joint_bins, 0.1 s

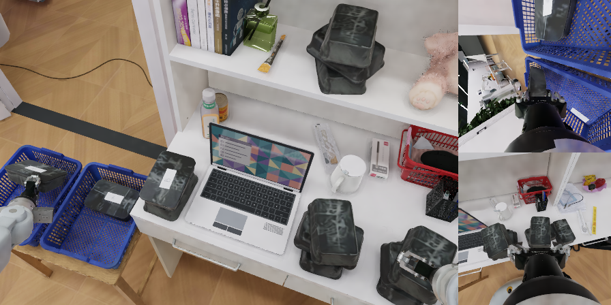R joints -12 2 -32 125 138 -30 64, 424 -400 218, 45 -13 -88, -30 -96 -1, 102. L joints 68 -37 -12 -53 40 11 4, 500 736 -60, 70 45 -56, -64 4 -77, 46. Camera 87 -55 1003, 55 16 -82, 27 -96 0

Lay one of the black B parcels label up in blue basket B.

128 128 127 127 128 128 129 255 125 126 129 134 129 126 126 3
